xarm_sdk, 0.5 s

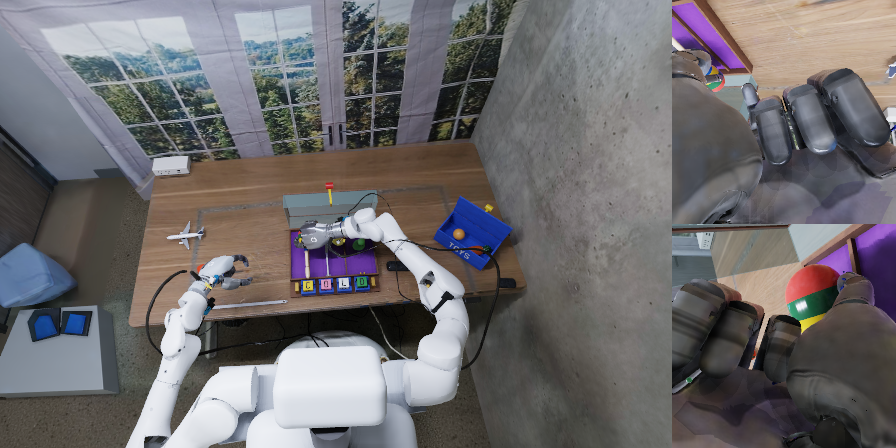R 580 99 89, 66 33 -67, 31 -94 -16, 54, tips -50 -136 243, -48 -201 243, -15 -141 140, 8 -146 132, 23 -149 128. L 384 281 190, 15 -40 -90, 94 35 0, 40, tips -65 136 233, -64 184 233, -27 144 136, -6 144 133, 13 147 129. Camera -112 -8 1353, 51 0 -86, 0 -100 0
right.set_servo_cartesian([579.8, 99.5, 88.8, -166.3, -46.1, 8.1])
right.set_gripper_position(485)
right.move_thumb(-50.2, -136.4, 243.2)
right.move_index(-47.6, -201.5, 243.5)
right.move_middle(-14.6, -140.6, 139.9)
right.move_ring(8.3, -145.9, 131.9)
right.move_little(23.1, -149.1, 128.3)
left.set_servo_cartesian([384.0, 280.9, 190.2, 179.8, 25.2, 110.1])
left.set_gripper_position(368)
left.move_thumb(-64.5, 136.0, 232.9)
left.move_index(-63.9, 183.7, 232.6)
left.move_middle(-27.3, 143.9, 136.2)
left.move_ring(-5.5, 143.6, 133.4)
left.move_little(13.2, 146.7, 129.0)

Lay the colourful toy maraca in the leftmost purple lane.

right.set_servo_cartesian([594.8, 129.8, 75.0, -166.0, -46.4, 8.5])
right.set_gripper_position(95)
right.move_index(-47.5, -201.3, 243.5)
left.set_servo_cartesian([383.9, 280.8, 190.3, 179.7, 25.2, 110.0])
left.set_gripper_position(388)
left.move_thumb(-64.4, 136.7, 232.8)
left.move_index(-63.7, 183.3, 232.5)
